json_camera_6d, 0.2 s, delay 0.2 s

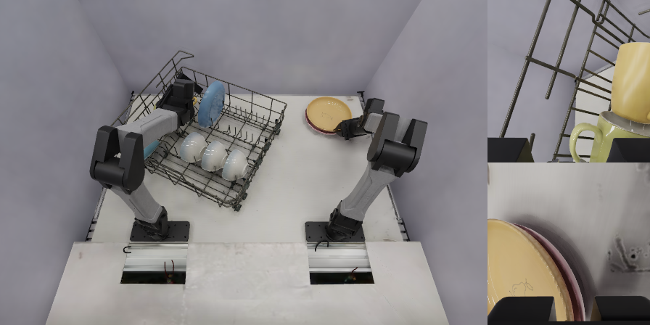R 395 -137 1014, -3 -9 100, 20 98 9, 5. L -317 -214 891, -57 -46 68, 60 33 73, 21. Camera 855, 0 -49 -87
{"right": {"position": [0.395, -0.137, 1.014], "rotation": [0.980, -0.197, 0.012, 0.195, 0.976, 0.093], "gripper": 0.005}, "left": {"position": [-0.317, -0.214, 0.891], "rotation": [0.563, -0.822, -0.090, 0.603, 0.333, 0.725], "gripper": 0.021}}

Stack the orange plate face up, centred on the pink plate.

{"right": {"position": [0.389, -0.123, 1.033], "rotation": [0.982, -0.189, 0.021, 0.187, 0.979, 0.086], "gripper": 0.000}, "left": {"position": [-0.318, -0.209, 0.894], "rotation": [0.567, -0.820, -0.072, 0.599, 0.351, 0.719], "gripper": 0.021}}
